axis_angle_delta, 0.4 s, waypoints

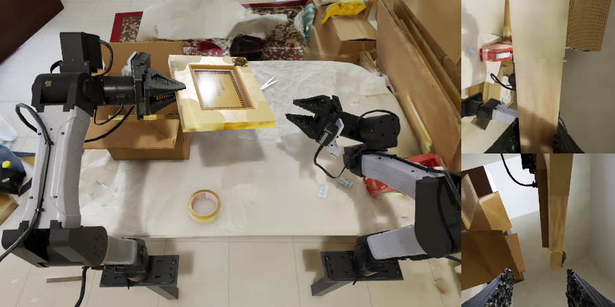R 281 -103 344, 17 96 23, 21 -27 94, 40. L 269 152 428, 23 -94 -24, 12 -22 97, 20. Camera -162 49 844, 55 0 -84, -2 -100 -1

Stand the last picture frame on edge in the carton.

right position: 4.5 4.2 -6.8; rotation: 0.12 0.98 -0.17 30.4; gripper: 4.0
left position: 1.2 8.0 1.6; rotation: 0.19 0.34 0.92 24.6; gripper: 0.0
